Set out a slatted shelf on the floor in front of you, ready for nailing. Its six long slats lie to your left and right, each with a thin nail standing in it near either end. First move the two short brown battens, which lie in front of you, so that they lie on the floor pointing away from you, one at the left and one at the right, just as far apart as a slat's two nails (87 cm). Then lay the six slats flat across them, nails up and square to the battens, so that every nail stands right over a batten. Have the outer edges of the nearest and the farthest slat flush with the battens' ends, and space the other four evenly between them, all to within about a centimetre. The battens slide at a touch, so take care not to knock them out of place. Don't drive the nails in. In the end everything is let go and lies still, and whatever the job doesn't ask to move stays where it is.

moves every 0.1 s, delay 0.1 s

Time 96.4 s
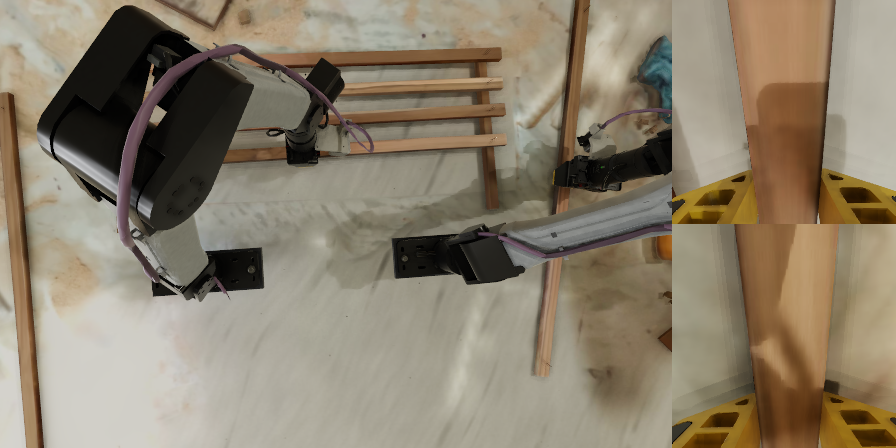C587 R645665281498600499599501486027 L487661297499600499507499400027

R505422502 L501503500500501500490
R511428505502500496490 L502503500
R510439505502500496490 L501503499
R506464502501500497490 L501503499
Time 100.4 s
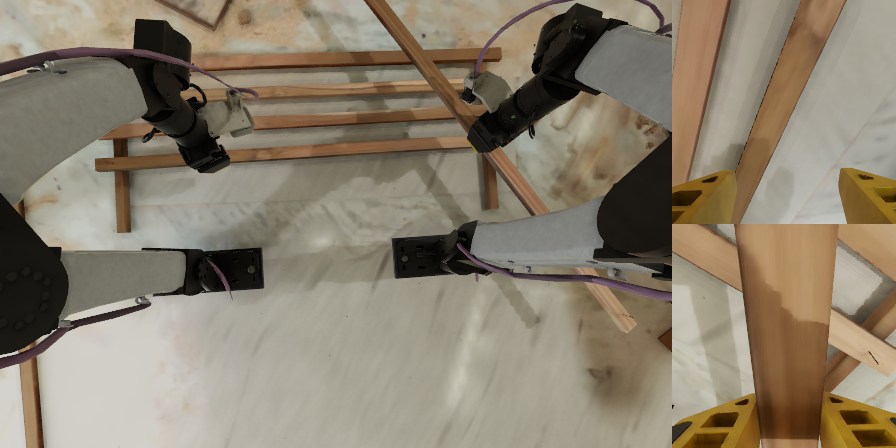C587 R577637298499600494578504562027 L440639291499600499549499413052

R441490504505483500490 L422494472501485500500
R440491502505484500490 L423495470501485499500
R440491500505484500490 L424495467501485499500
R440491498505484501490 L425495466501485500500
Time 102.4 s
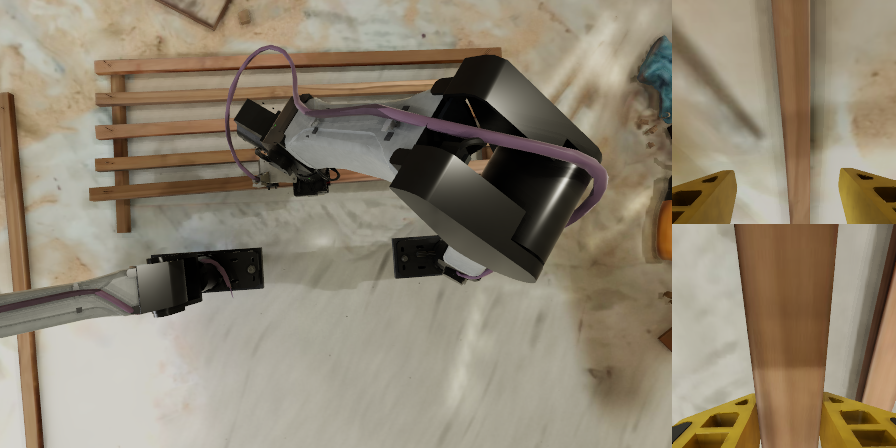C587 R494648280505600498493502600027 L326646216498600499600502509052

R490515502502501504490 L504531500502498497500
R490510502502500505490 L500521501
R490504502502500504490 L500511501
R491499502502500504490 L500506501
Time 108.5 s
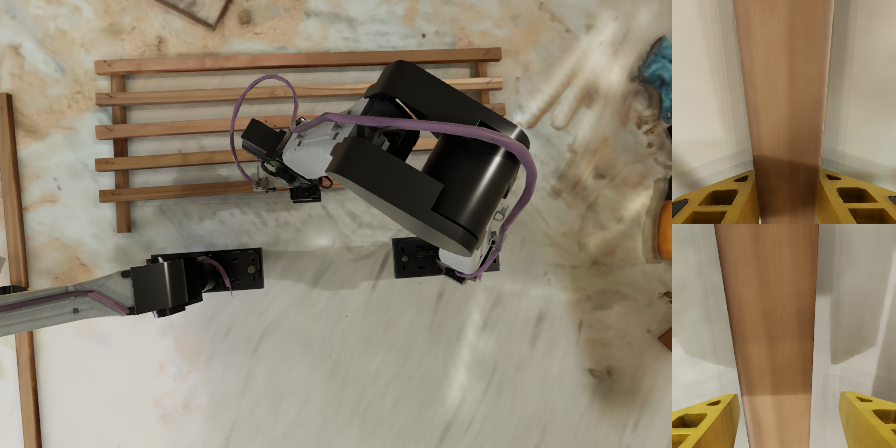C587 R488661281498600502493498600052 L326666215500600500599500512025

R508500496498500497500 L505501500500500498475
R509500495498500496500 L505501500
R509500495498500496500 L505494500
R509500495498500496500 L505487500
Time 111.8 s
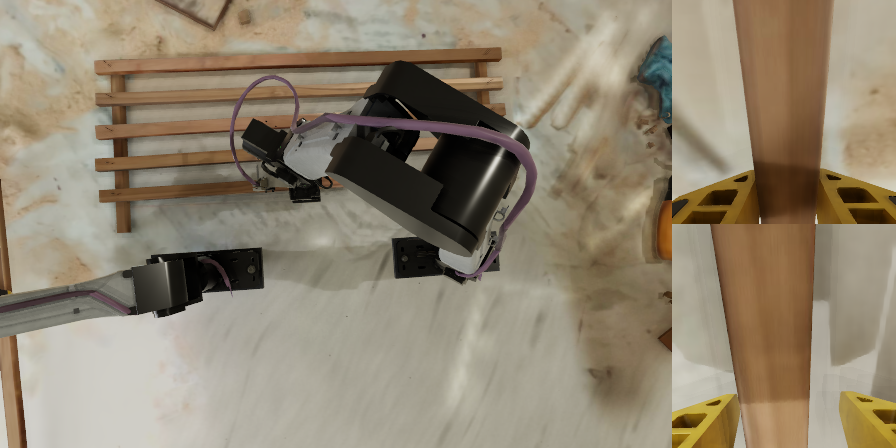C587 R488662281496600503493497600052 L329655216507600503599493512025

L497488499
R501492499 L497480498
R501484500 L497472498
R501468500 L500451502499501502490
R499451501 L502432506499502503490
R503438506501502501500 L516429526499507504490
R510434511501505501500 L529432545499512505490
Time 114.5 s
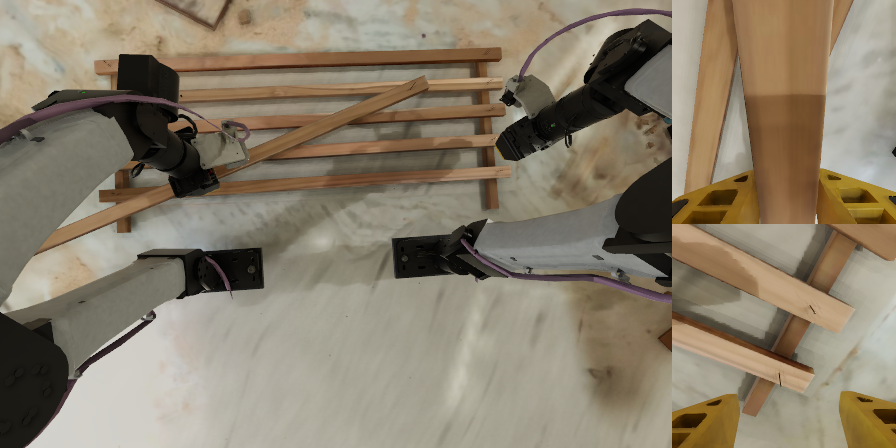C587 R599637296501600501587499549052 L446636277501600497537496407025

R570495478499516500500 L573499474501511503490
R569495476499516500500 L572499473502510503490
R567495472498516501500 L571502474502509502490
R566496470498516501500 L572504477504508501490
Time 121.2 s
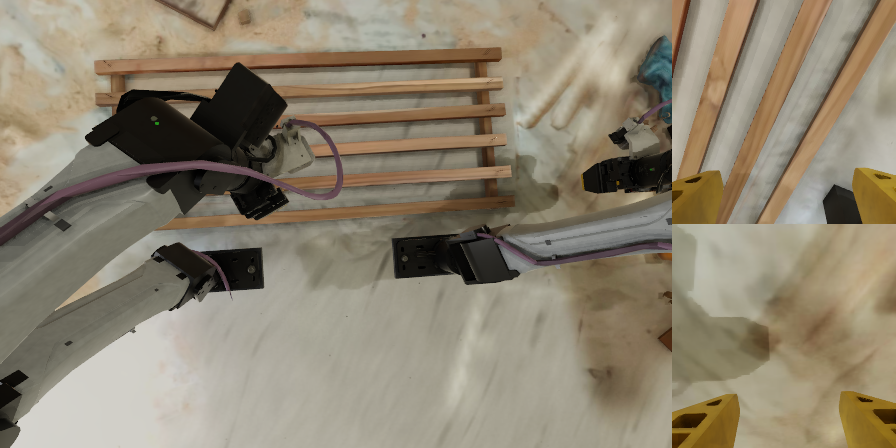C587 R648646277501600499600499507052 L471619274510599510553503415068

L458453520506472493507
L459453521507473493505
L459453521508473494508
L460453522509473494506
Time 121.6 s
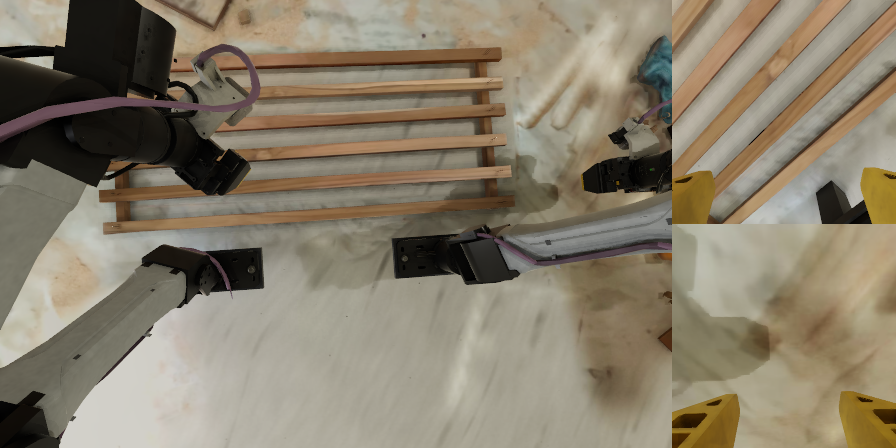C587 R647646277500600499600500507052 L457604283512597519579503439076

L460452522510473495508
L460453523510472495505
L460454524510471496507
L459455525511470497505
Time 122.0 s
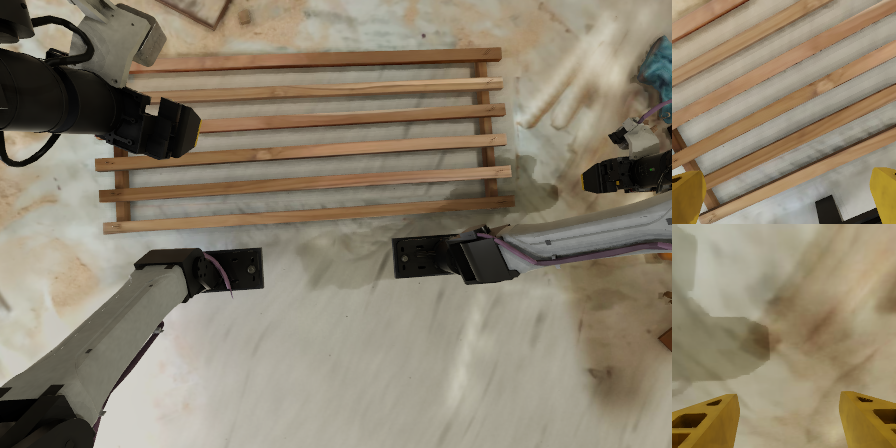C587 R647646277500600499600500507052 L443589291508594533594503467085

L462458523510472498507
L464461521510474499500
L472471516508480500500
L477478511506484501500
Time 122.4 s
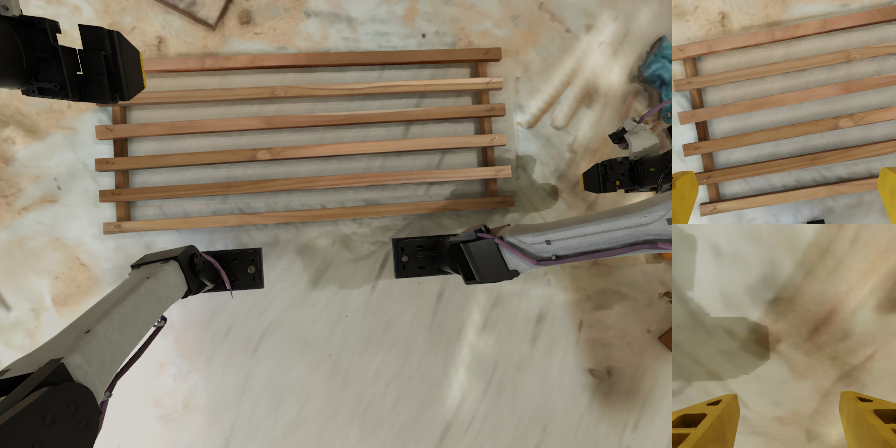C587 R647646277500600499600500507052 L432577299501590543600502494092

L485486505504490502500
L489490503503493502500
L492493502503496502500
L493493502503497503500
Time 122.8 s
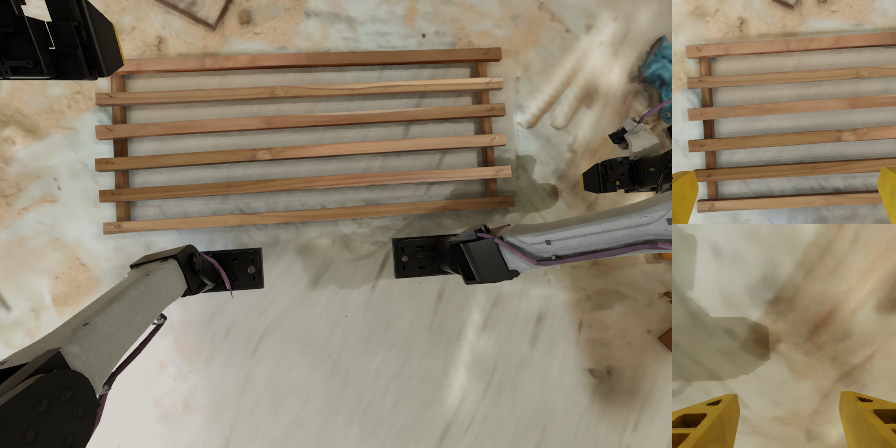C587 R647646277500600499600500507052 L430575300498589545600501502092

L493493502503497503500
L493493502503497503500
L493493502503497503500
L493493502503498503500
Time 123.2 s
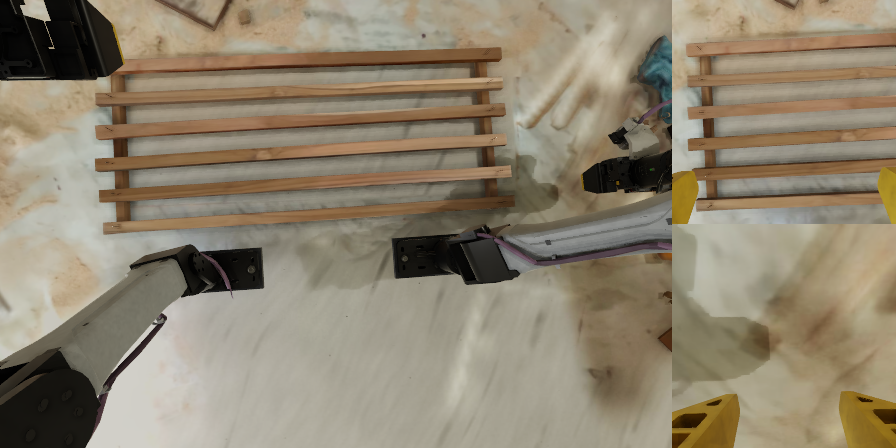C587 R647646277500600499600500507052 L429575300498589545600501503092

L493493502503498503500
L493493502503498503500
L493493502503498503500
L493493502503498503500
L493493502503498503500
L494493502503498503500
L496494502503499502500
L498495502
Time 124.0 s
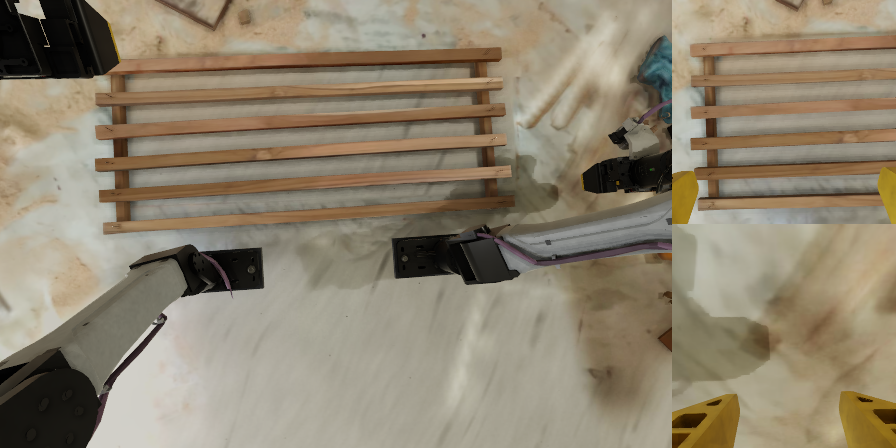C587 R647646277500600499600500507052 L429574300497589545600501505092

L498496502
L498496502
L499496502
L499496502
L499496502
L499496502
L499496502
L499496502
L499496502
L499497501
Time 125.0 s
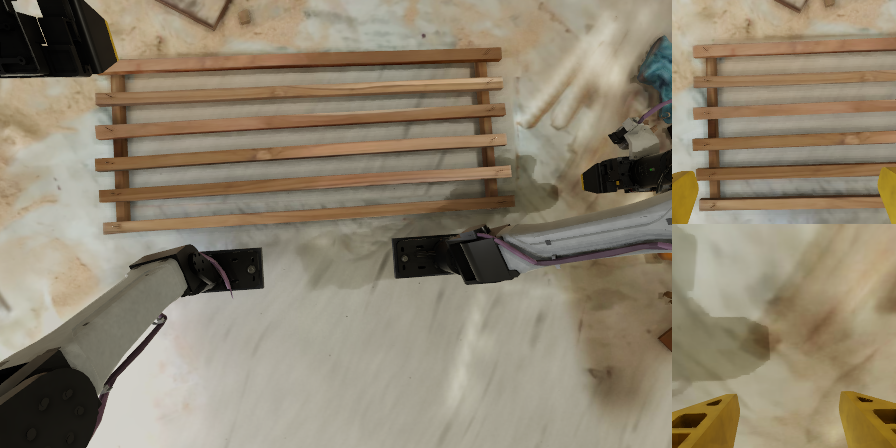C587 R647646277500600499600500507052 L428574301496589546600502505092

L500497501
L500498500
L500498500
L500498500
L500498500
L500498500
L500498500
L500498500
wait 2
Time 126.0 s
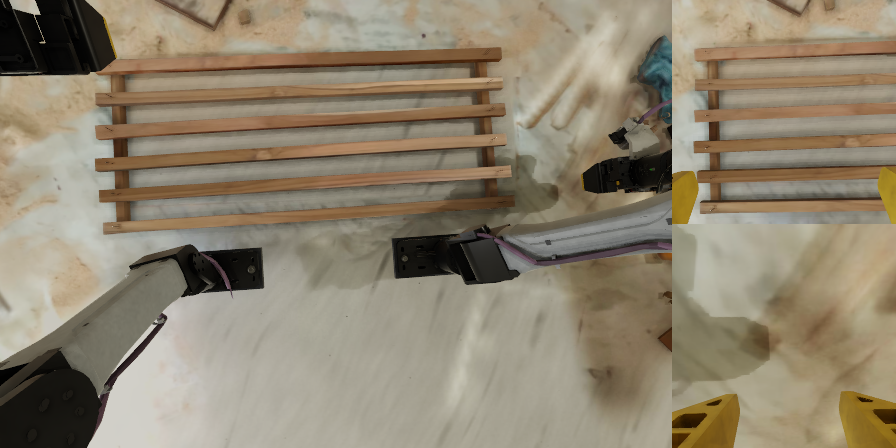C587 R647646277501600499600500507052 L428573301496588547600502505092

hold
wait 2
R493500498500500500494
R487500497500500500494
R469501492500500500481
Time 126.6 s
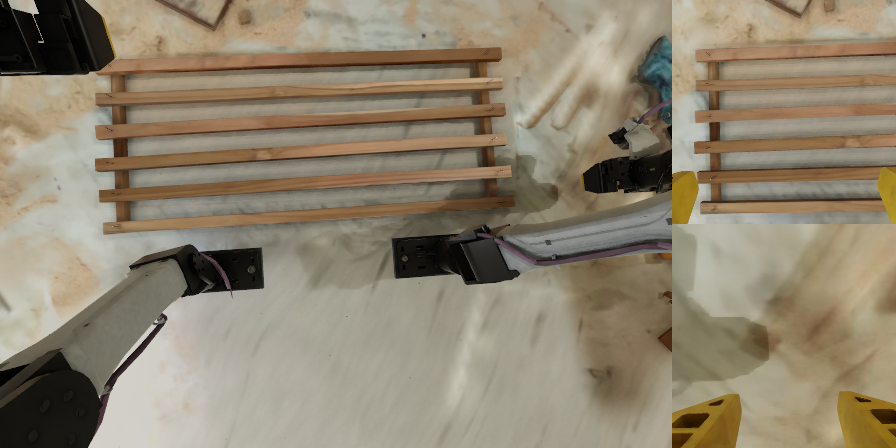C587 R647646277500600498600500507049 L428573301496588547600502505092

R457498489500500499484
R445493488501500497471
R442492489503501494478
R449506491503501494483
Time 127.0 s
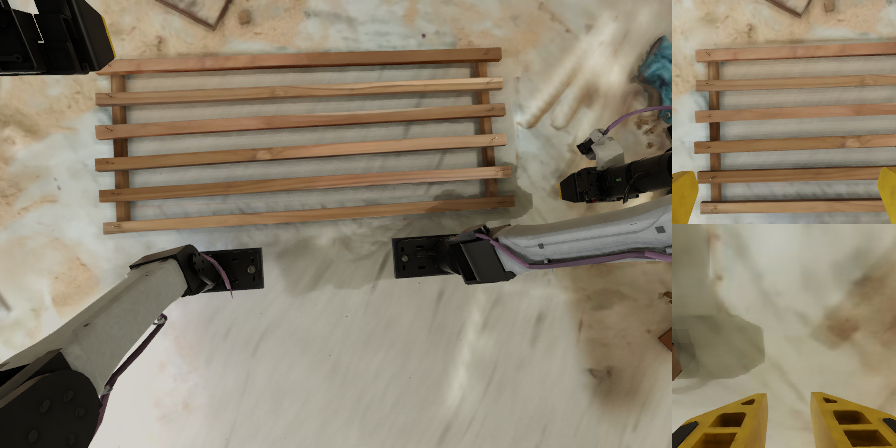C587 R630648271495600496600505508017 L428573301496588547600502505092

R459518493503502494494
R481526499503502494494
R494527503503502494500
R506520507503502493500
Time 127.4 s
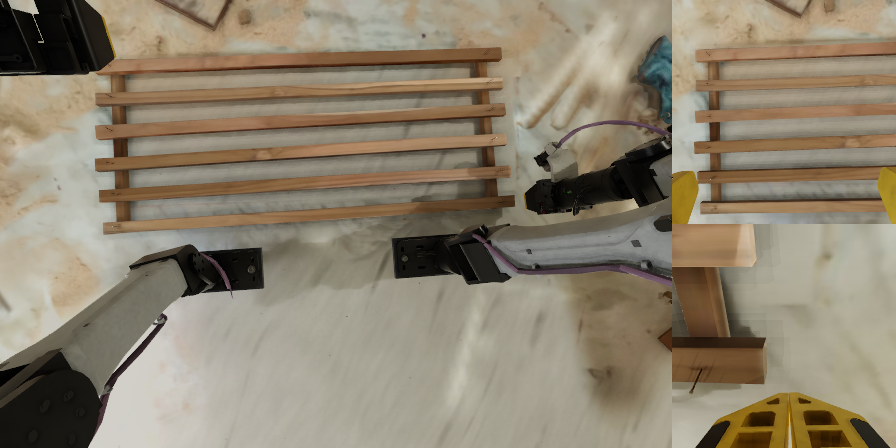C587 R614654267495600496600505508000 L428573301496588547600502505092

R506518506503501495500
R503511503502501497500
R501506502501501497500
R499503501
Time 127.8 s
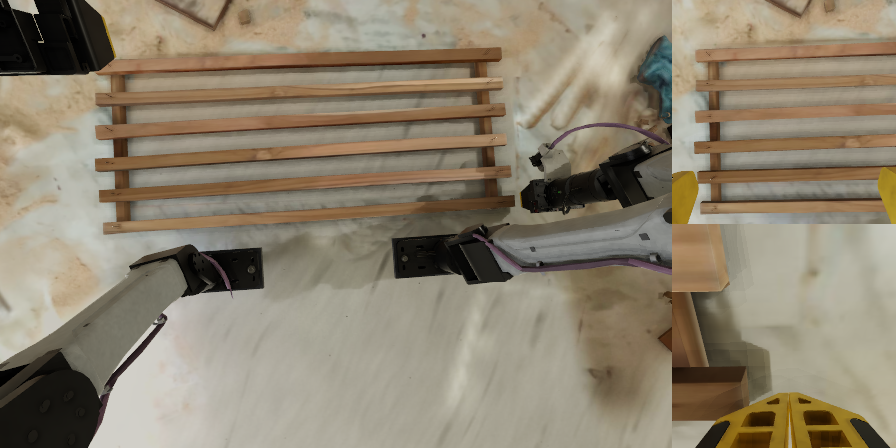C587 R616658269499600498600501508000 L428573301496588547600502505092

R498502500
R496502499
R496502498
R496502498
R496502498
R496502498
R496502498
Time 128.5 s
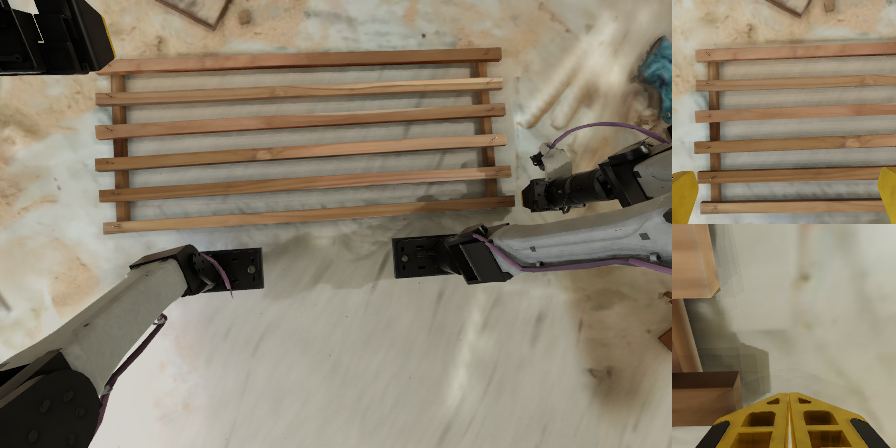C587 R617658269500600499600500507000 L428573301496588547600502505092

R497501499
hold
hold
hold
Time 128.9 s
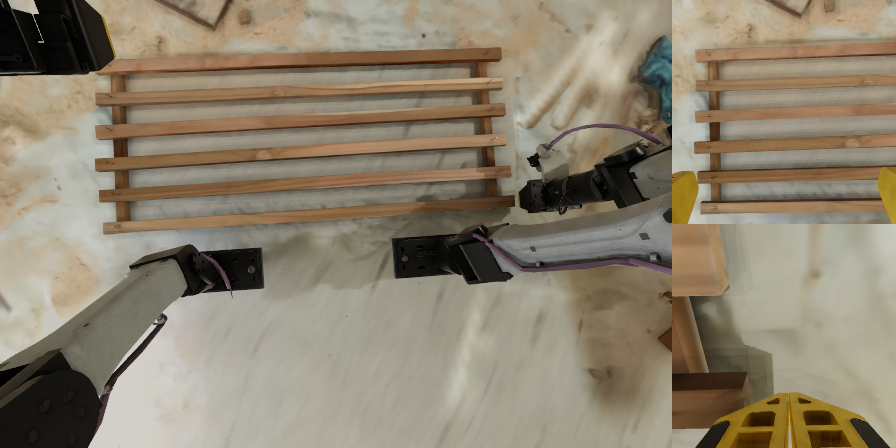C587 R616659269500600498600500507000 L428573301496588547600502505092

hold
R497500500
R494501499
R492501499
R495499500
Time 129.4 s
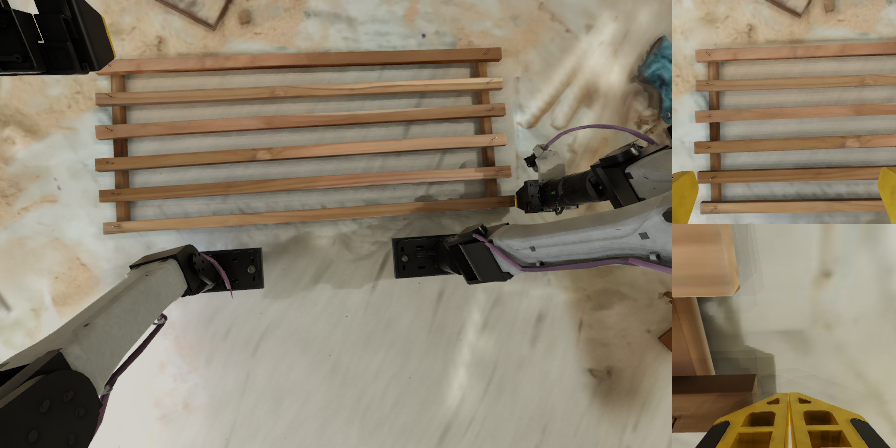C587 R614660269499600498600501507000 L428573301496588547600502505092

R497497501
R495497501
R496498501
R497498500
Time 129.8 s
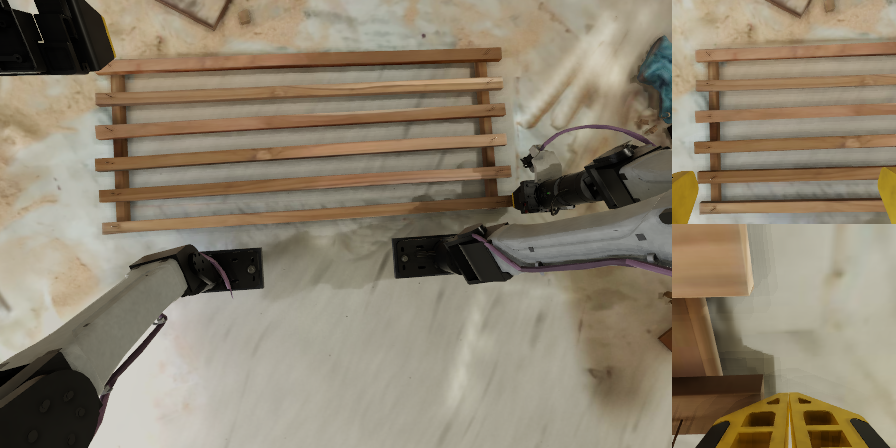C587 R613660269501600498600499507000 L428573301496588547600502505092

R498498500
R498498500
R498498500
R498498500
R498498500
R498498500
R498499500
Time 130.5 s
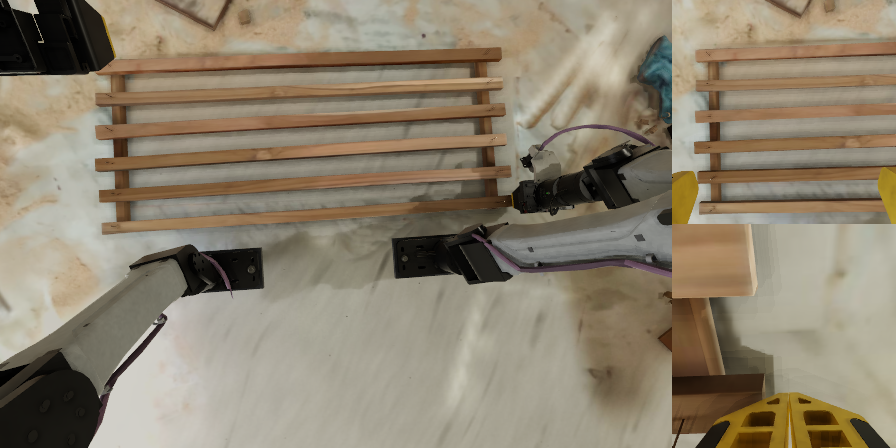C587 R612660269501600498600499507000 L428573301496588547600502505092

hold
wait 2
R498499500
R497499500
R498499500
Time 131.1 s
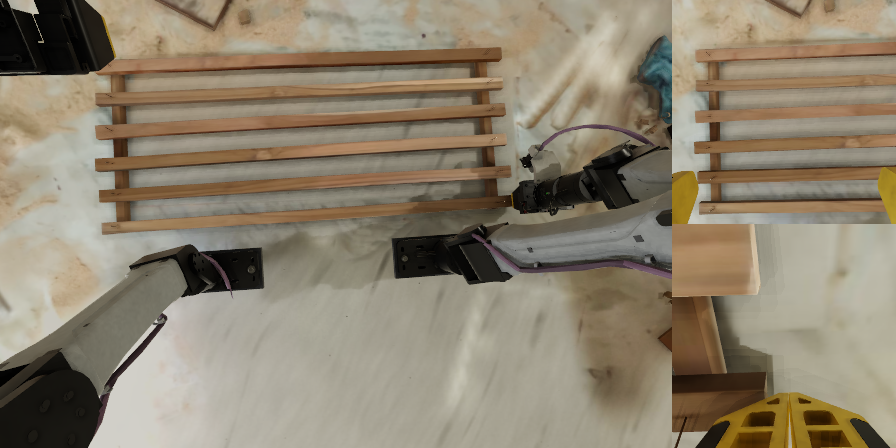C587 R612659268501600498600499507000 L428573301496588547600502505093

R498500501
R504500501
R510499501
R512499512
R513499523
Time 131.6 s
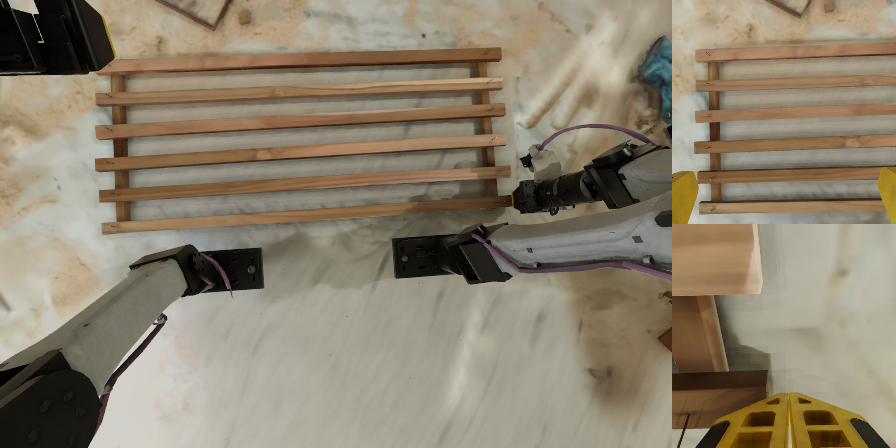C587 R613659269502600498600499507000 L428573301496588547600502505093

R507502533
R500503537
R496504536499502503500
R495504533499503503500
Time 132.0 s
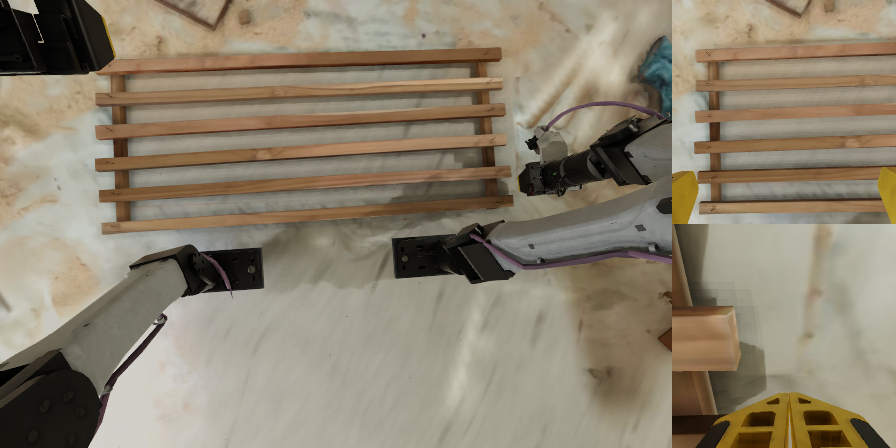C587 R615658280503600499599497510000 L428573301496588547600502505093

R493505521499504502500
R490505510500504502500
R490505501499504502500
R492505498499503502500
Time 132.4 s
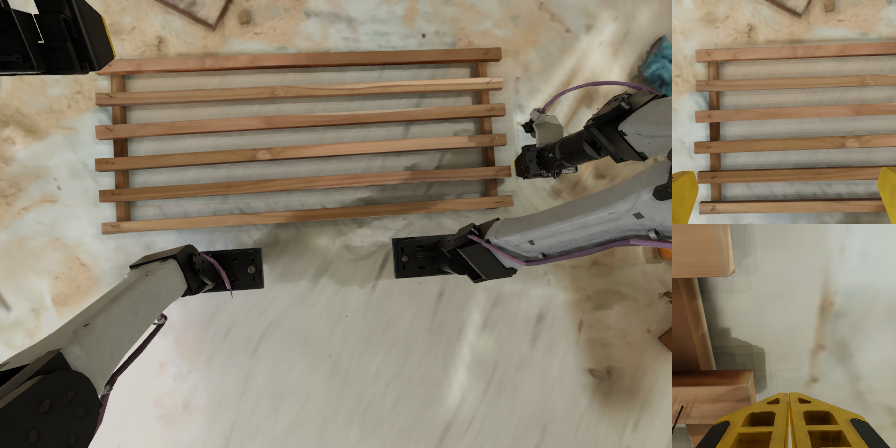C587 R613658287502600499600498509000 L428573301496588547600502505093

R494504500
R495503501
R497503501
R499502501
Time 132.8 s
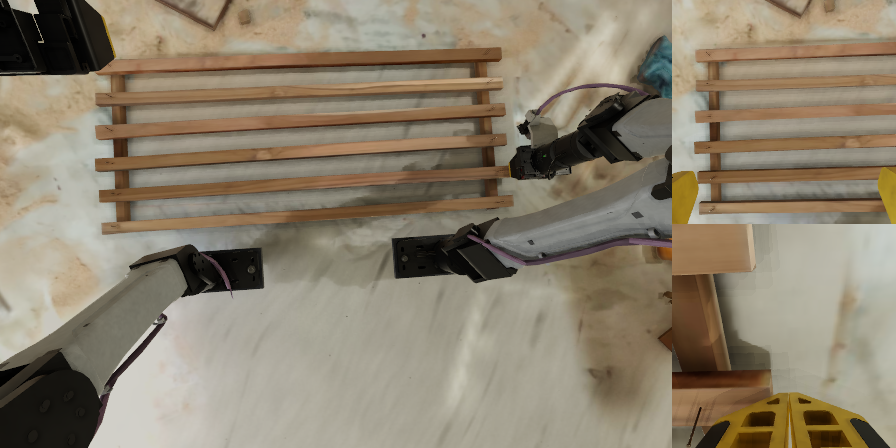C587 R611659286501600498600499507000 L428573301496588547600502505093

hold
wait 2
R500502501
hold
hold
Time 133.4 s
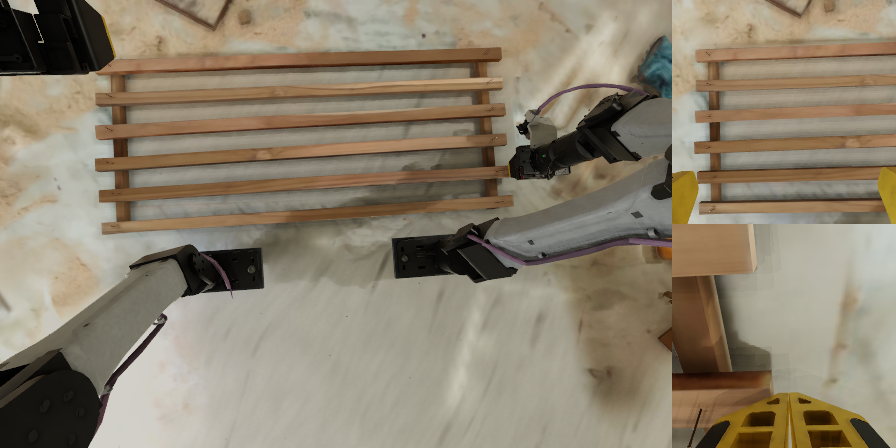C587 R610659286501600498600499507000 L428573301496588547600502505093

R498501501
R497501501
R496501500
R496501500
R496500500
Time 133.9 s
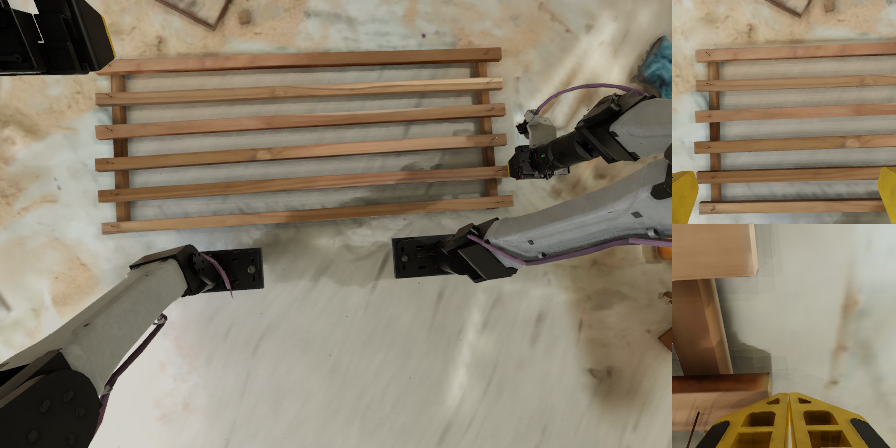C587 R610659286501600498600499506000 L428573301496588547600502505093

R497500500
R497500500
R497500500
R498500500
R498500499
R498500500
R498500500
R498500499
R498500499
R498500499
R498500499
R498500499
R504497500
R511494501
R519485501
R527476503
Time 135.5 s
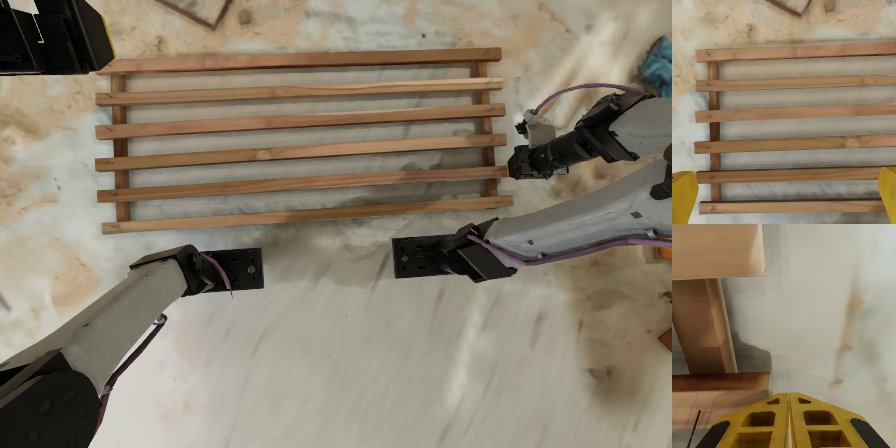C587 R610659286500600498600500506000 L428573301496588547600502505093

R525458504501499499514
R517443504502498500506
R507427513509498500525
R501420521515498502520
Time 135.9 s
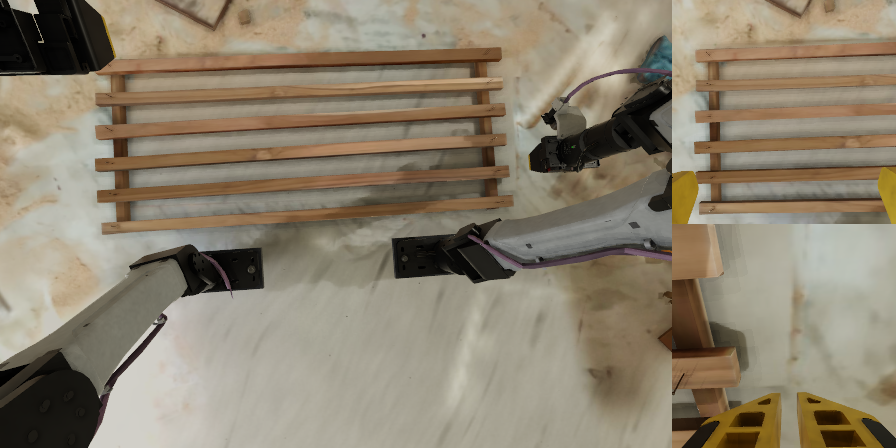C587 R617646289502600501600498506011 L428573301496588547600502505093

R496419528521498504540
R493420533525498505533
R492426534525498505540
R492431533525498505529
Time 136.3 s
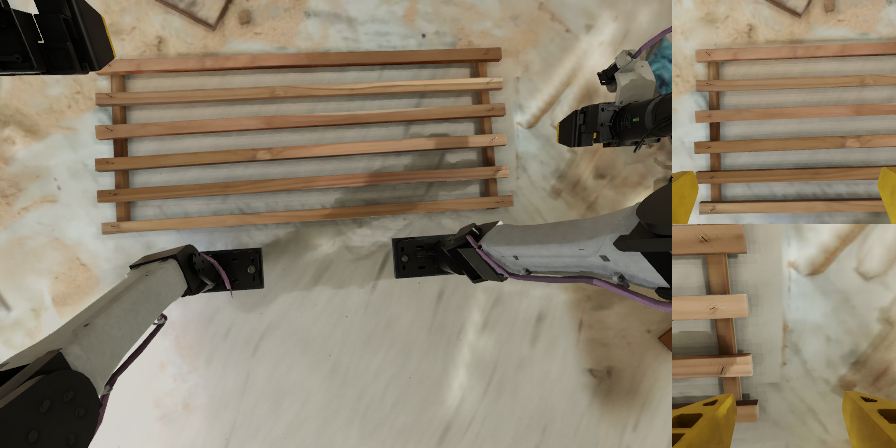C587 R617622298502597522600497506062 L428573301496588547600502505093

R494446527520499504525
R496459521516500503513
R499474513510501502506
R502483509506501501500
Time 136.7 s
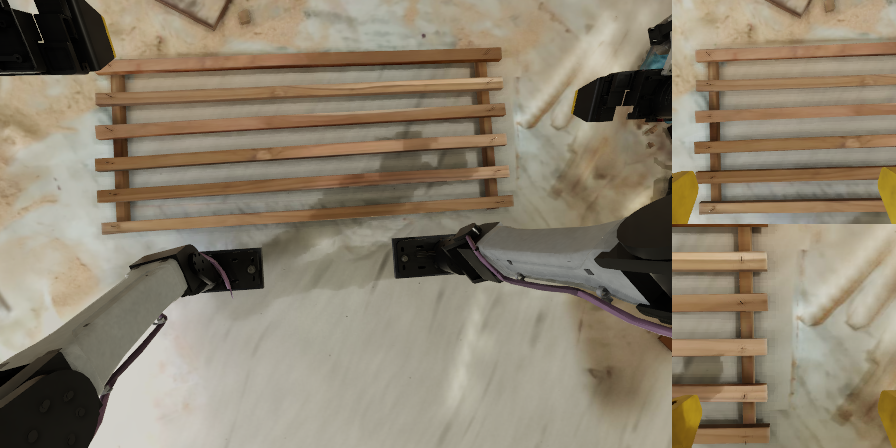C587 R614607305497592539600500508093 L428573301496588547600502505093

R505486507505501499500
R506488506504501498500
R507488506504501498500
R507488506504501498500
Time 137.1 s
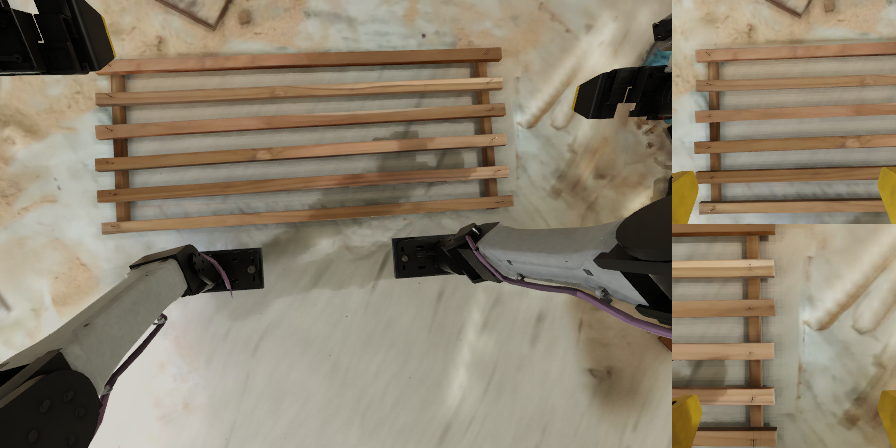C587 R613606305495591540600502508093 L428573301496588547600502505093

R508488506504501497500
R508488506504500497500
R508488506504500497500
R508488506504501497500
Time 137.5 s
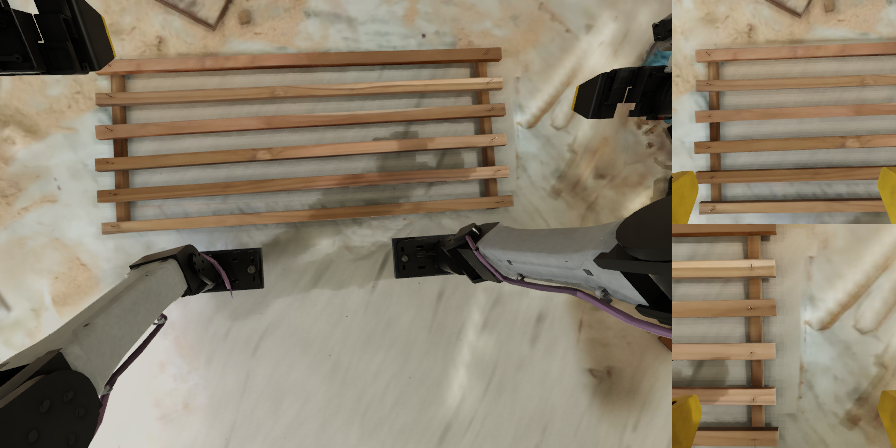C587 R613606305494591540600503507093 L428573301496588547600502505093

R508488506504500497500
R508488506504500497500
R509488506504500497500
R509488506504500497500
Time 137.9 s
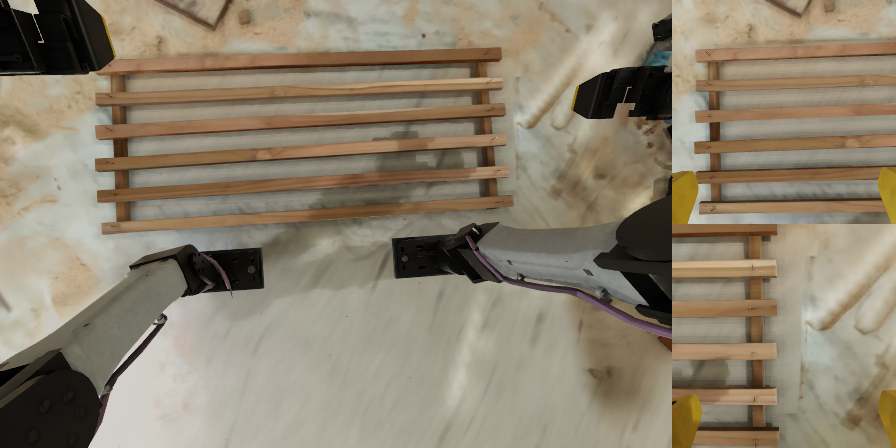C587 R613606305494591540600503508093 L428573301496588547600502505093

R509489506504500497500
R509489506504501497500
R509489506504501497500
R509489506504501496500
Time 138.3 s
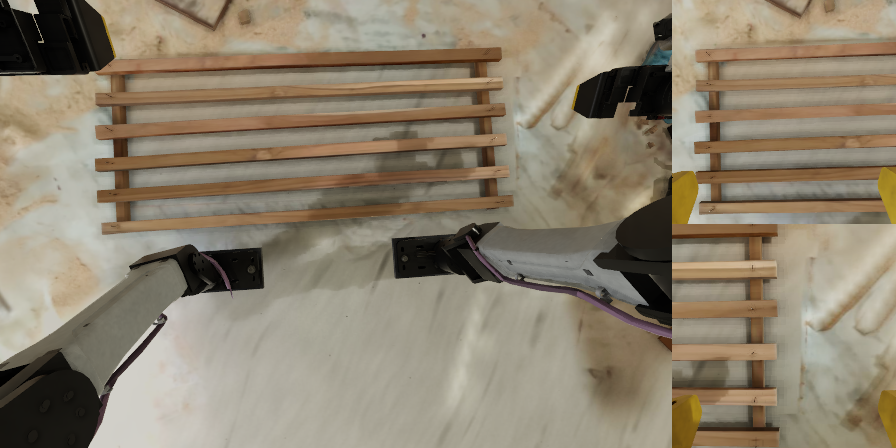C587 R613606305494591541600503508093 L428573301496588547600502505093

R509489506504501496500
R509490506503501497500
R509490506503501497500
R509489506504501496500
R509489505504501496500
R509490505504501497500
R509490505504501496500
R509489506504500496500
R509489506503500496500
done
